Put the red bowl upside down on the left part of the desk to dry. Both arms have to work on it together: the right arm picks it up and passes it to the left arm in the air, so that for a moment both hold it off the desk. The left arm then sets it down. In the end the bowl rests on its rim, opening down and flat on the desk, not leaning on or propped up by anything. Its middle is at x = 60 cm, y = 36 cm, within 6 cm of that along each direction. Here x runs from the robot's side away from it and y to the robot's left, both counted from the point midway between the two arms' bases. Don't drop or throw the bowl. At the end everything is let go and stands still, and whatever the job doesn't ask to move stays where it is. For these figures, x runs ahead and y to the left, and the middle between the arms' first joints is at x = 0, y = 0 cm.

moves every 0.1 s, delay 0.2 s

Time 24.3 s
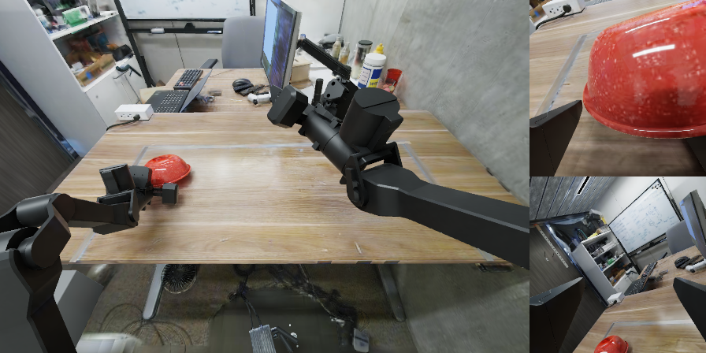C547 R510553356450486585567556549086 L408634366484552584598519507086

L503503486496496491500
L503504485496496493500
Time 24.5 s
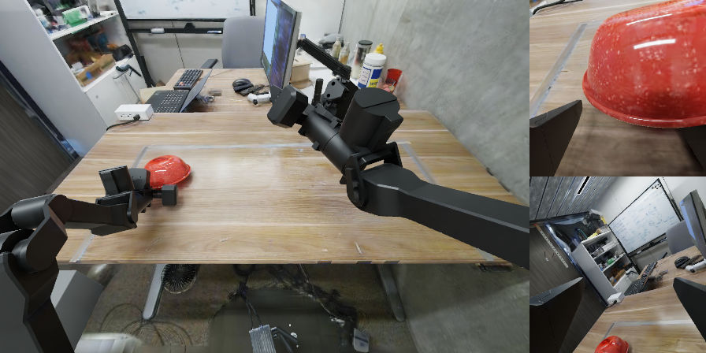C547 R510553356450486585567556549086 L409634363485555582599513509086

L503502486496497495500
L502501487495498497500
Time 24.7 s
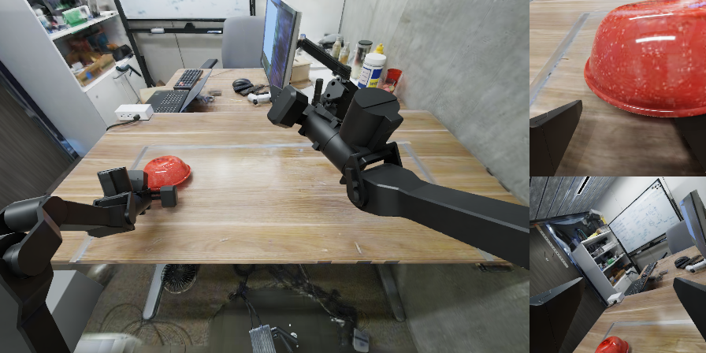C547 R510553356450486585567556549086 L409635360485558580599507513086

L502500487494499498500
L503500487494500499500
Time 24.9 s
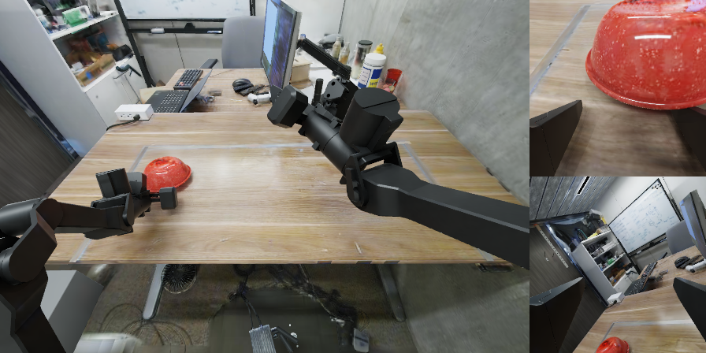C547 R510553356450486585567556549086 L410635357486561578599505514086

L502501487495500499500
L502501487
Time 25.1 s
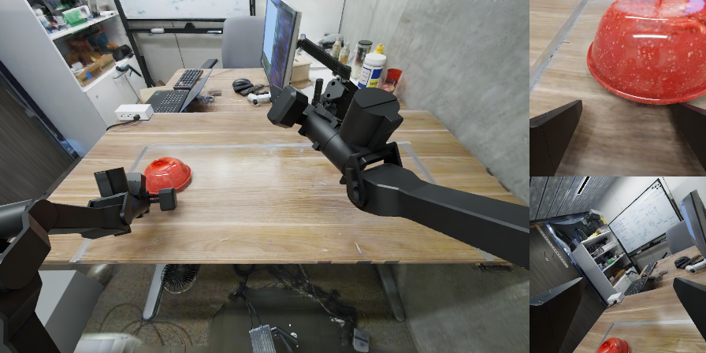C547 R510553356450486585567556549086 L411635355486564576599504515086

L503501487
L503494485
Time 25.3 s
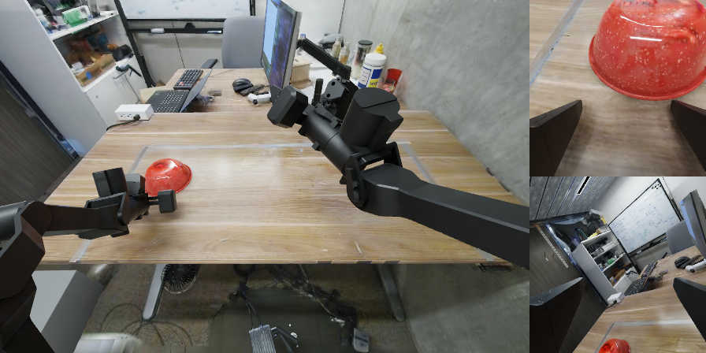C547 R510553356450486585567556549086 L411635352487566574599504515086

L503487483
L503476482
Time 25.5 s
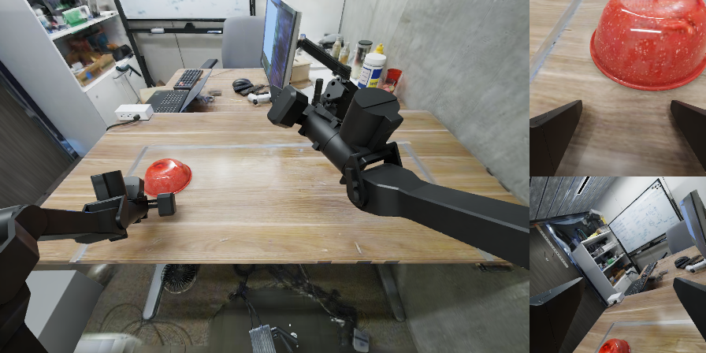C547 R510553356450486585567556549086 L411635349487567573599504515086

L504469482
L504464484
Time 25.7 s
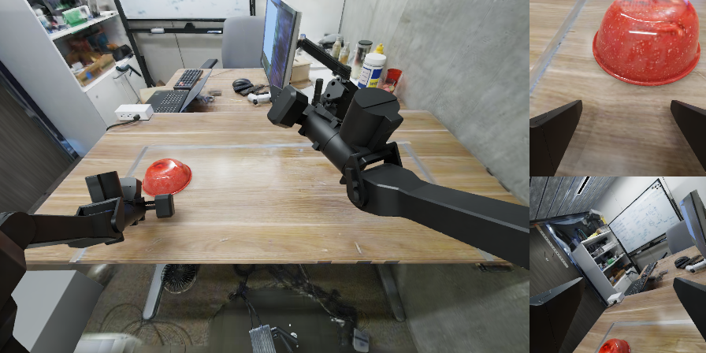C547 R510553356450486585567556549086 L412631346486566574599504515086

L504461485
L503470490
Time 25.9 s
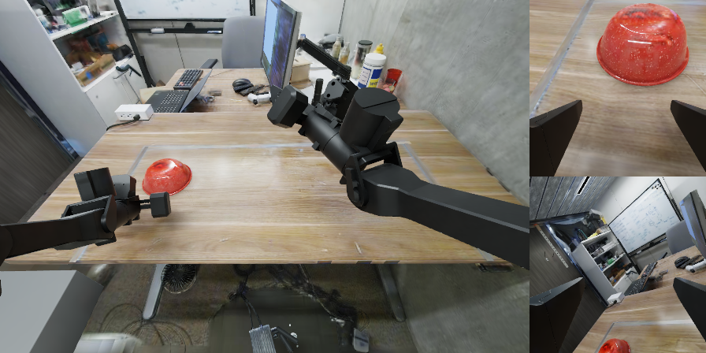C547 R510553356450486585567556549086 L413624343486566574599504515086

L501478494
L500490497
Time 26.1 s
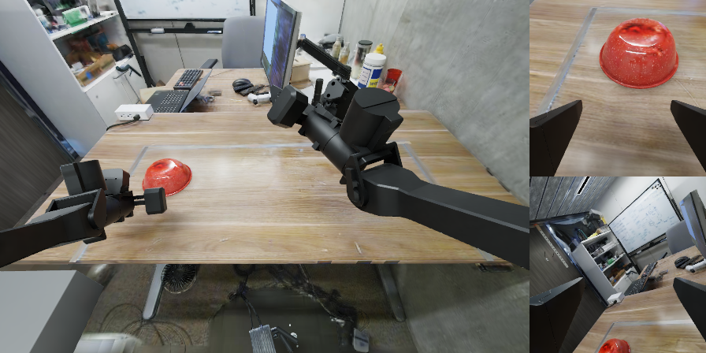C547 R510553356450486585567556549086 L413617340487566574599504515086

L500496499
hold
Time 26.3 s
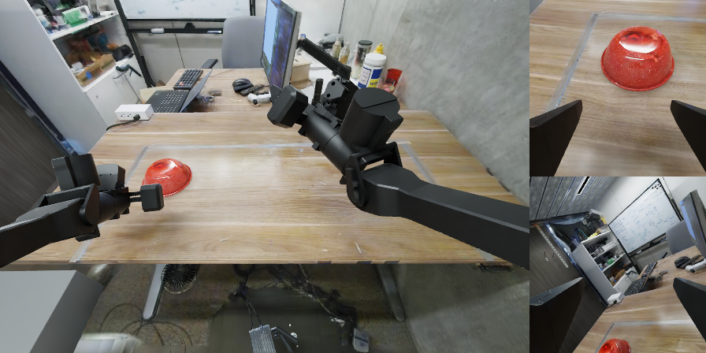C547 R510553356450486585567556549086 L413614339487566574599504515086

hold
hold
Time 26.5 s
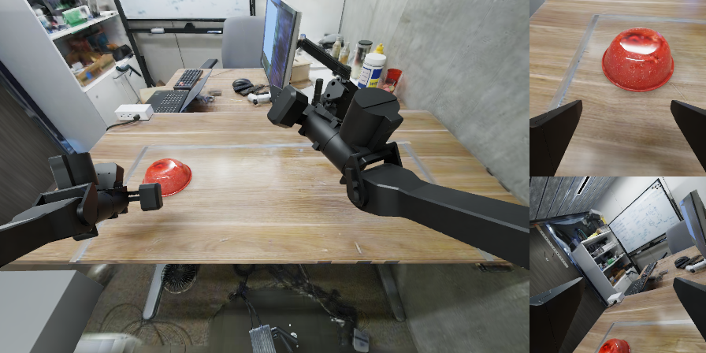C547 R510553356450486585567556549086 L413613339486566574599504515086

hold
hold
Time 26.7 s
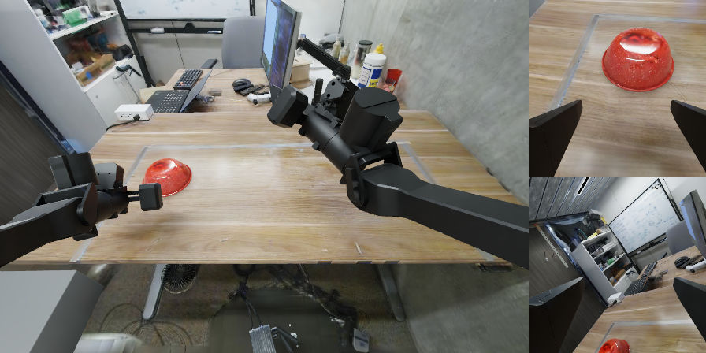C547 R510553356450486585567556549086 L413613339486566574599504515086

hold
hold
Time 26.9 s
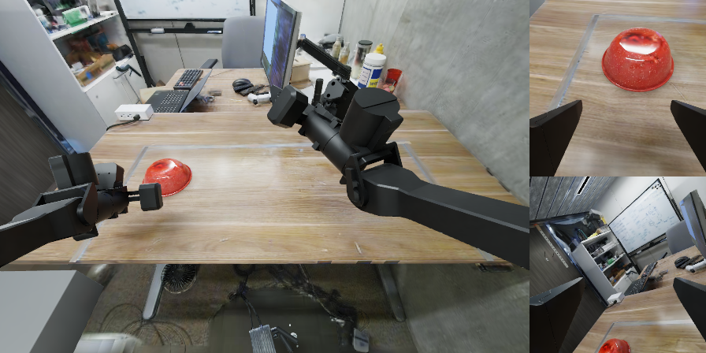C547 R510553356450486585567556549086 L413613339486566574599504515086

hold
hold
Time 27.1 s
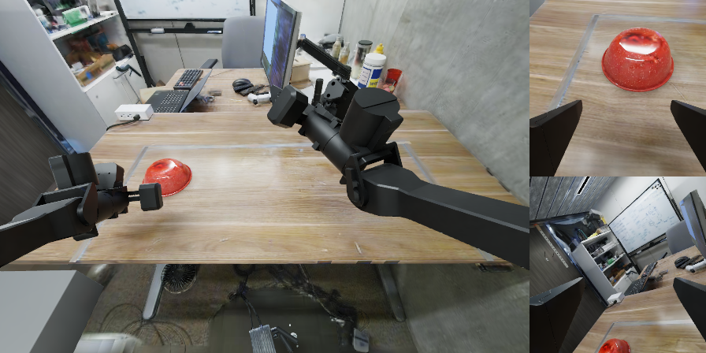C547 R510553356450486585567556549086 L413613339486566574599504515086

hold
hold
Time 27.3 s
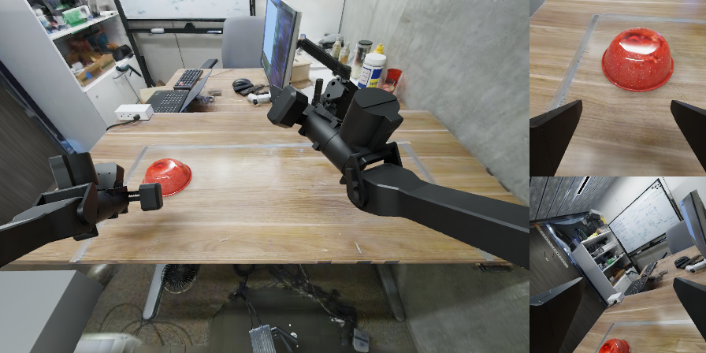C547 R510553356450486585567556549086 L413613339487566574599504515086

hold
hold
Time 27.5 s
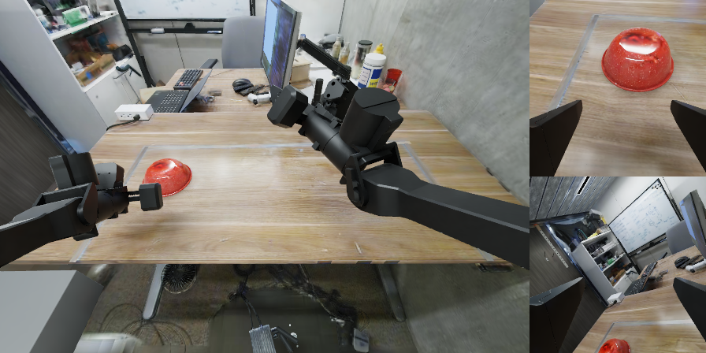C547 R510553356450486585567556549086 L413613339487566574599504515086

done
